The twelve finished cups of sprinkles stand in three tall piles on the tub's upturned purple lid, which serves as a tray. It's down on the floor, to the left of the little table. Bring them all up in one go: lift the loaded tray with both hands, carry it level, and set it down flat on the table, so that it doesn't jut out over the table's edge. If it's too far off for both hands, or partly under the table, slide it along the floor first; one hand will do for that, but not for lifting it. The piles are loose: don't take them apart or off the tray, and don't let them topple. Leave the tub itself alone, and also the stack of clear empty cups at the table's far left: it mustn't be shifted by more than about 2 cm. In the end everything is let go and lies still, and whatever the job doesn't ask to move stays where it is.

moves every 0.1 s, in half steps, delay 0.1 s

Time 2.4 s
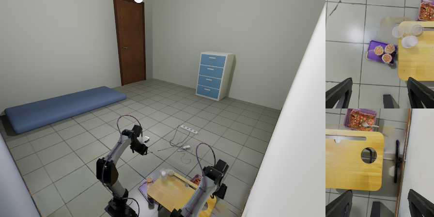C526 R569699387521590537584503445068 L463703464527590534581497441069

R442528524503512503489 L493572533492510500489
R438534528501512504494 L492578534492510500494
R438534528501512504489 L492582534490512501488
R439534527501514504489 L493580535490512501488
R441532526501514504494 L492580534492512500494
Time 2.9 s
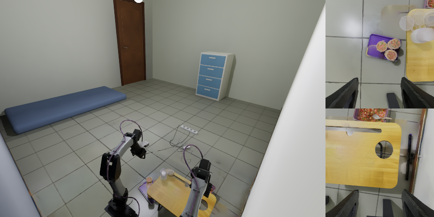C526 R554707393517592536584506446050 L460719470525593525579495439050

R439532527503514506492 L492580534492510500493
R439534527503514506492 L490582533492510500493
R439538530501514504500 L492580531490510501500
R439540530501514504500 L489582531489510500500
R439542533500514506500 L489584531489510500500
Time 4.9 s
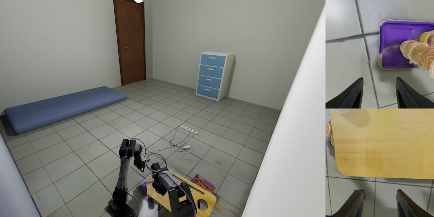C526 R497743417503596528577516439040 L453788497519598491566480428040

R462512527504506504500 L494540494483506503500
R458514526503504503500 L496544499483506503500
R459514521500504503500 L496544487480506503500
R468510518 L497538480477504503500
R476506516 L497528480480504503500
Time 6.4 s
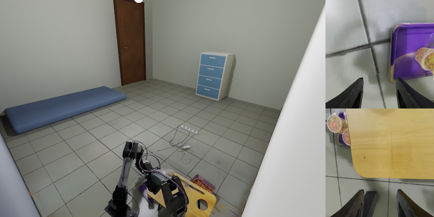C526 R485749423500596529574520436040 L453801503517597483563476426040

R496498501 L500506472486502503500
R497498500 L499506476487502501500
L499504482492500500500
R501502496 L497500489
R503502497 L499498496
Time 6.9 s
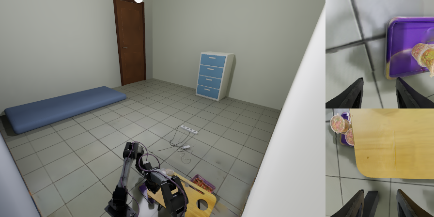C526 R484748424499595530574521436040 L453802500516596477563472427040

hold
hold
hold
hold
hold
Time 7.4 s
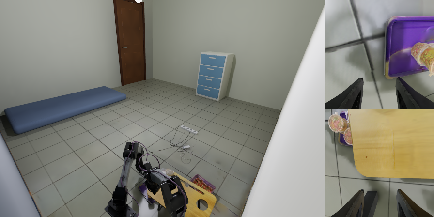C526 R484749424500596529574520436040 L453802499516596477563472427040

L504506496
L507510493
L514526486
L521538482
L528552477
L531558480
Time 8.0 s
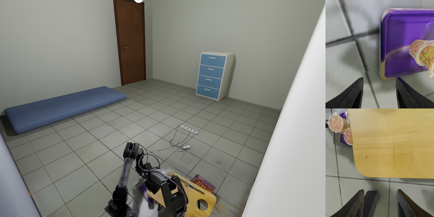C526 R484749424500596529574520436040 L454806494515595474562470427040

L527552490507498499500
L518552496504496499500
L513548504504494499500
L510544504504494499500
L508536506504494499500
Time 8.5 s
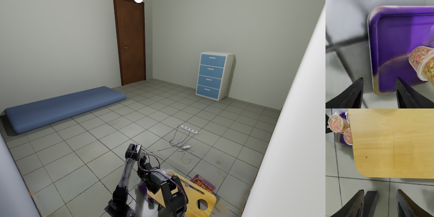C526 R484749424500596529574520436040 L457815490514596474561471426040

L509528508506496497500
L509526508506496497500
L508524506
L508524503
L507522501
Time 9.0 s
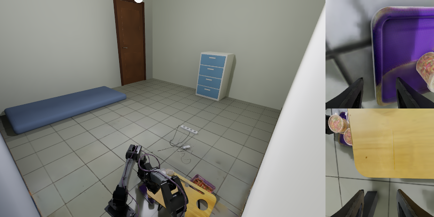C526 R484749424500596529574520436040 L457819490515596476561472426040

L508522503
L507520504
L508516506
L509512508
L509508511
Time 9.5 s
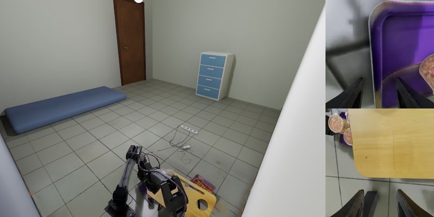C526 R484749424500596529574520436040 L457821489514596475562472426040

L509508511
L509508511
L509508511
L507508510
L506508508
L504506504
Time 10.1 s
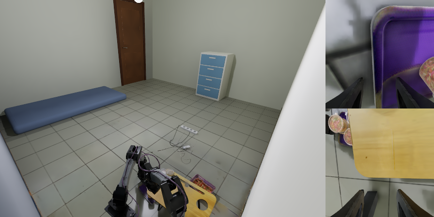C526 R484749424500596529574520436040 L458821490515596476562472427040

L503506503
L501506501
L501506501
L501506501
L501506501
L501506499
L501506499
L501506499
L501506499
L501506499
L501506499
L501506499500502500495
L501506499500502500495
L501506499500502500490
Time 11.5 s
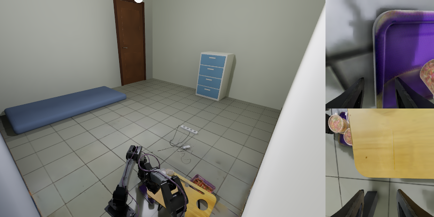C526 R484749424500596529574520436040 L458822491516596477563472427036

L501504496499502499490
L499504493497500500490
L500502489494500500490
L499502487494500500490
L497500486496502501490
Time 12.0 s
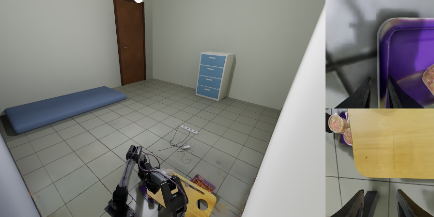C526 R484749424500596529574520436040 L459822492517596479563473427018

L496502490497502503492
L493502493497500503493
L493502493499500504494
L493502493499502504495
L491502492499502504495
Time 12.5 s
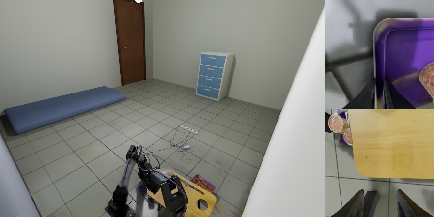C526 R484749424500596529574520436040 L459822491518596478562472427010

L491494492501502507505
L489484492504502510500
L490478490507502513500
L490474490509502514500
L489474492504500513500
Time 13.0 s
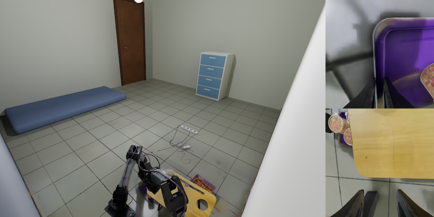C526 R484749424500596529574520436040 L459822492515597482562477425010

L489474492501498510500
L490474490497498508500
L490474490496498507500
L490474490496498507500
L490474490496498507500
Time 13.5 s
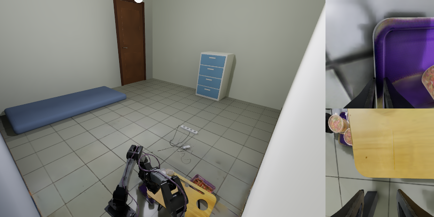C526 R484749424500596529574520436040 L459822491513598484563479425010

L490476490494498506500
L492476494
L494476500
L497478503
L501480507
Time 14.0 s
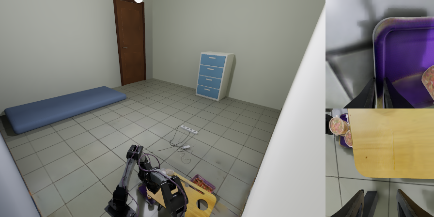C526 R484749424500596529574520436040 L457821489510598482564480426009

L504484510
L509488511503502494500
L510492510503502494500
L509496508503502494500
L509498508503500494500
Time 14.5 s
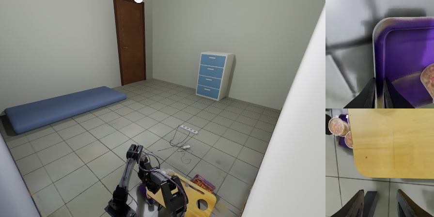C526 R484749424500596529574520436040 L457819489508598481564480425010

L507500507
L507500507
L507500507
L504500507
L503500508
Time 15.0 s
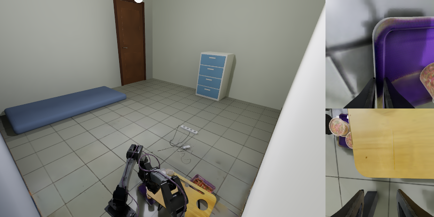C526 R484749424500596529574520436040 L458819489510598481563479425010

L501500507
L501500507
L501500507
L501500507
L501500507
L501500507
L500500506
L500500506
L500500506
L500500506
L499500504
L496500504
L492500503
L479496499
L466494494
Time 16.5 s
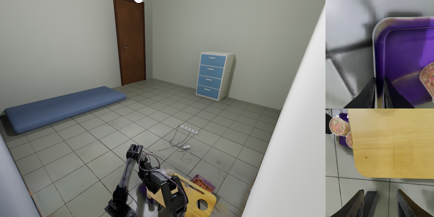C526 R484749424500596529574520436040 L458819490511598482563479425010

L450494485
L439498473497500503500
L432504463496502504500
L429506458493504504500
L428508456493506504500
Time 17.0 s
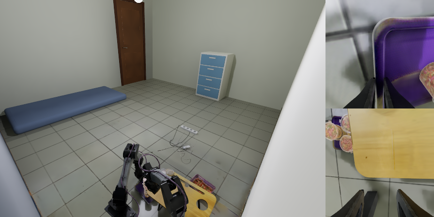C526 R484749424500596529574520436040 L449817491514598486567481428010

L425506456492508506500
R487508504 L425506456492508506500
R477516509499500504500 L426506455493508507500
R456532518497500506500 L431508454493510507500
R436544524497502508500 L436508453490510507500
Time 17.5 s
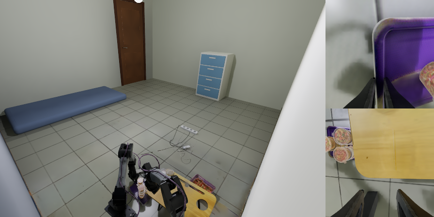C526 R483750424500596529574519436040 L436816488515598487568480430010

R429544526497502511500 L446508458490510507500
R424544526497502514500 L449508458490510507500
R424542528499504516500 L450508453490510507500
R419546533499504516500 L448510453490510507500
R417552530497504517500 L446510452489510509500
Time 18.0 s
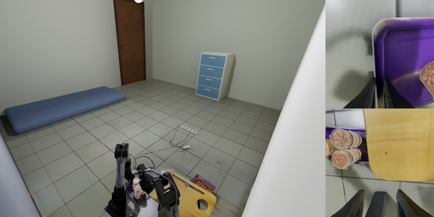C526 R470760431496596527573521434040 L426816486516598488569481430010

R418556528496502516500 L446510452489510509500
R419556527496502516500 L446510452489510509500
R424560523496504516500 L448510451489510509500
R427566520494504517500 L449512452489508509500
R429570517494504517500 L449512452489510509500
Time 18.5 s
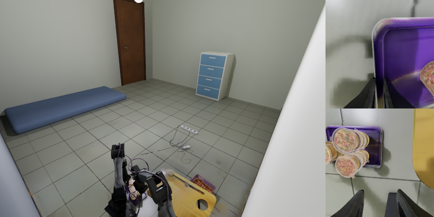C526 R457771437490596525570525433039 L418816483516598489569481431010

R439578513494502517500 L456512453487510507500
R446582509494502517500 L460512455486510509500
R452584506494502517500 L466512455486510509500
R462558504497502514500 L477512458486510509500
R470552499499500513500 L482514459484510507500
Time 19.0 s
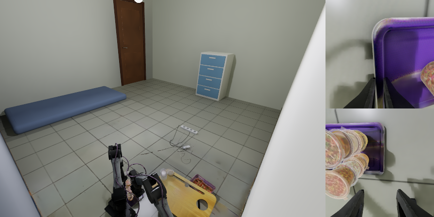C526 R450786439485596521567526430039 L412816482516598490570481431010

R479544496500500511500 L484516459484510507500
R483548494500500511500 L484516459483510506500
R491558486497500508500 L484518459483508506500
R497558480494500506500 L486520460483508506500
R497552480494500506500 L490522456482508504500
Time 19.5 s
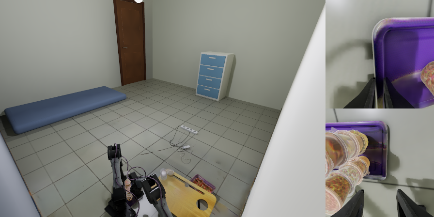C526 R447793440480595523565531430039 L410816483516598490569482430010

R497542483494500506500 L493524456480508503500
R500538483496500504500 L494526455480506503500
R503538483494500503500 L497530452479506501500
R507540482494500503500 L498534448477506500500
R507540482494498503500 L501536445477506500500
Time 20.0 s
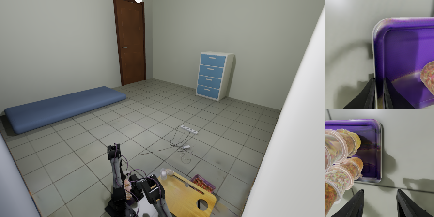C526 R447796439478595523564532430039 L409815484515598491568483429010

R507534482494498503500 L501538442477506500500
R504528482494498503500 L504536442477504500500
R503522483 L504536442477504500500
R503522483 L504536442477506500500
R504520484 L504536442477506500500
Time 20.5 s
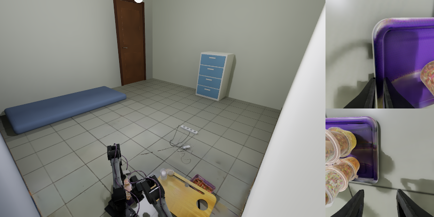C526 R447798438477595523564532430039 L408816484516598490568482429010

R504520484 L504532442479504501500
R503520486 L506522449482504501500
R503514492 L503510463487504501500
R501508496 L503502477490502501500
L503500486494502500500
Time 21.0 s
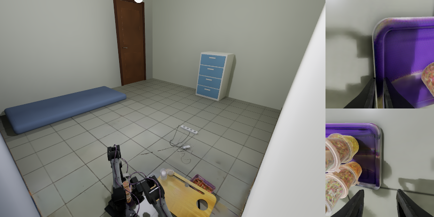C526 R448801436476595520564531430039 L409820479515597483567477429009

L504500490
L504500493
L504500496
hold
hold
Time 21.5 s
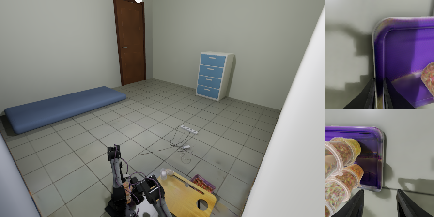C526 R447801436476595520564531430039 L409820477514597481567476429009

hold
R497506503 L503504500
R494514506 L501508499499498499500
R483536514 L500510500
R472548523504502501500 L501510501
R475536523 L501510501
R482532518 L501510501
R480526517 L501510501
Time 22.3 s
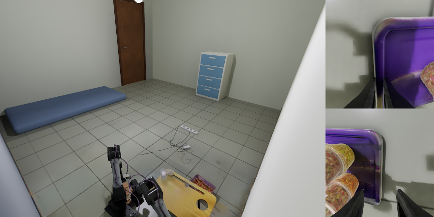C526 R447810437477595519564530429039 L409820477515597480567475429009

R476524521506502503500 L501512501
R479524518506502503500 L501512501
R482520513 L501512501500500500514
R483514511 L501510501500500497505
R483510511 L500508503
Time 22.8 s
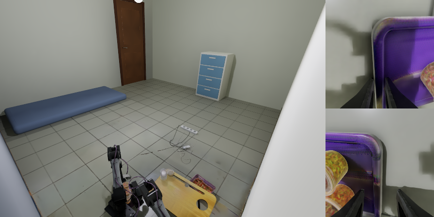C526 R445818439477595519563530429039 L409821476516596478566473430019

R483504511 L499504507
R484502510 L497506508
R484502510 L499506507501500499500
R484504510 L499506507
R486506509 L499504507500500497500
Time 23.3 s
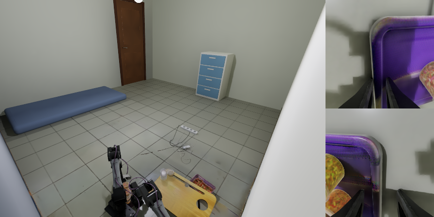C526 R445819440476595520563531429039 L409821476516596477566472430016

R487506504 L499506507
R490506501 L499504507
R492506500 L499506507
R492506500 L499504507
R492506500 L499504507
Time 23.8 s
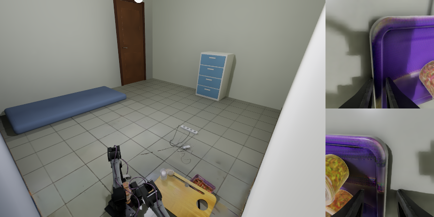C526 R444819441475595521563532429039 L409821476517596476566471431015

R493508499 L499504507
R497508494 L499504507
R500508494 L499504507
R500508494 L499504507
R500508494 L499504507
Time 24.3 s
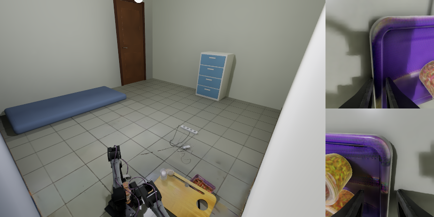C526 R443819441476594522563533429039 L409821476517596476566471431015

R500506494 L499504507
R500506494 L499504507
R500506494 L499504507
R500506494 L499504507
R500506494 L499504507
R500506494 L499504507
R500506494499498499494 L499504507504498499494
R500506494499498499494 L499504507504498499494
R501506496499498499488 L499504507504498499495
R501504496497500500488 L501506504503500500493
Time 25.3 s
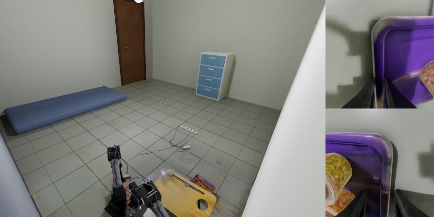C526 R443819441476594523563533429032 L409821477517596476566471431012

R503504497497500500488 L501506504503500500495
R503502497499500501488 L501506504503500500495
R501500499500500500489 L501506504503500500504
R500500500500500500490 L501506504
R501500501500500500494 L501506504
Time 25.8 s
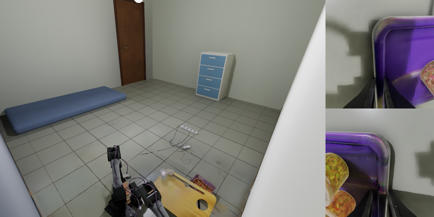C526 R443820441477595522563532429017 L409821477517596476566471430010

R500500500501500501490 L501506504
R497500503503500503492 L501506504
R497500503503500503495 L501506504
R497500503503500503495 L501506504
R497500503503500503504 L501506504
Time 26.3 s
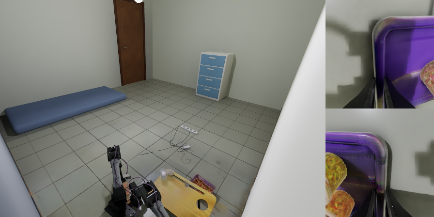C526 R444820440477595521563531429012 L409821477517596476566471430010

R497500503 L501506504
R497500503 L501506504
R497500503 L501506504
R497500503 L501506504
R497500503 L501506504
R497500503 L501506504
R497500503 L501506504
R497500503 L501506504
R497500503 L501506504
R497500503 L501506504
R497500503 L501506504
R497500503 L501506504
R500486503503500503490 L500498503503498500490
R501474501 L500490500
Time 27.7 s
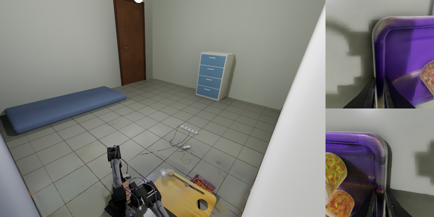C526 R444820440477595521563531429012 L409821477517596476566471430010

R501466501 L500482500
R500456503503498503492 L500476500
R500446503501498501495 L499464501
R499434507501500501495 L499452501
R496408510 L496428504
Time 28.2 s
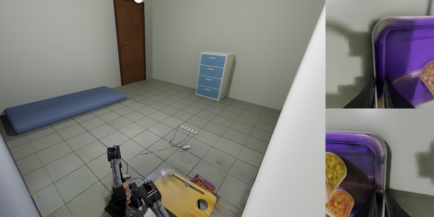C526 R444820439477595521563531429010 L409821476517596477566471430010

R496382513 L496402507
R494346517503498503490 L492366511503498500491
R490356527507498504490 L489372520
R492342528507498504490 L490358521506498500491
R496328524507498504490 L493346516504496499491
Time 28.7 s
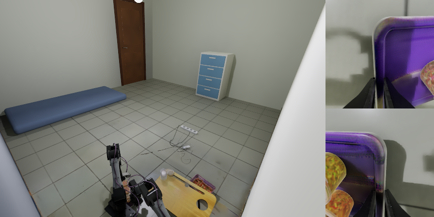C526 R444810438478596519564529429010 L409811475518596476566471431010

R499350518506498503490 L496370510
R500330517507496504490 L497348508503496497491
R510320513508496503490 L506336503506494497491
R511344511507496501490 L507362501503494497491
R520330508508494503490 L514346497506494497491
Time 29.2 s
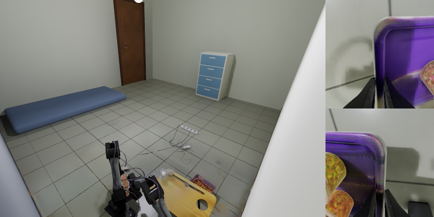C526 R444792439478596519564529429010 L409793475518596477566471431010

R535334498507494501490 L532350487504494496491
R533358499507494501490 L531376489504494496491
R545352491507492501490 L541368482504492496491
R562362483507492501490 L558374473504492496491
R581358470507492501490 L578372459504490496491
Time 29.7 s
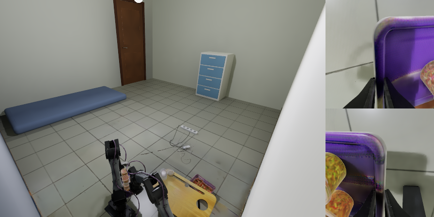C526 R448775437478596520565529430010 L412776473518596477567471432010

R592370464507490501490 L588382455504490496491
R590388466508490503490 L588396455506490497491
R586406467508490503490 L582416455504490499491
R585422466507490504490 L580432453504490499491
R585432466508490503490 L580440453506488497491
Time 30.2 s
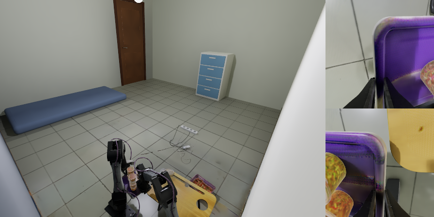C526 R464762429478596518567528431010 L427763465519596477568471433010

R588438466510490504490 L583446453506488497491
R565442480511492503490 L562450469507490496491
R566446481514492503490 L562454472508490494491
R569452479514492503490 L566460467508490494491
R582452469514490503490 L581462456508490494491
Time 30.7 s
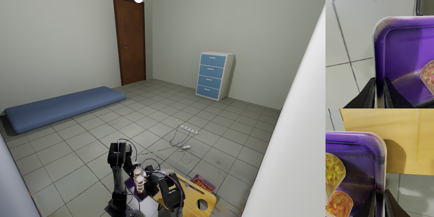C526 R477760422477596516568528432010 L440761457518596477570471435010

R568450480513492501490 L566460470507490493491
R568452483514492503490 L565462474508490494491
R571456480514492503490 L569464470508490494491
R583456470514492503490 L581466459507490493491
R566454481516492501490 L565464472508490491491
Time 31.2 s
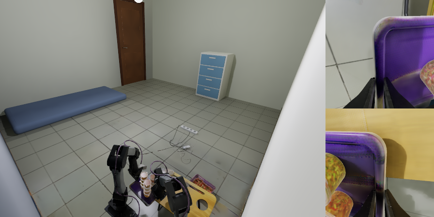C526 R493760414476596515570528434010 L454760448517596477572472437010

R566454484516492501490 L564466473508490491491
R569456481516492501490 L569468470508492491491
R585458472516492501490 L582468463508490491491
R565454483516494501490 L565468474510492490491
R565456489516492501490 L565468477510490490491
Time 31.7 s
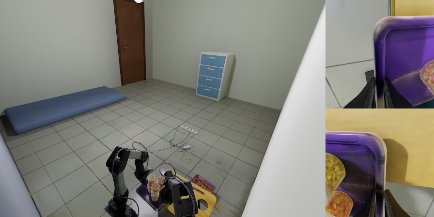C526 R506759407475596514571527435010 L468759440518596477574472438010

R572458490516492501490 L571470480510492493491
R586460484516494501490 L585472477510492493491
R568458491517496500490 L569470484510494490491
R568458500517496500490 L569470496510494490491
R575458507518496501490 L578470501508494491491
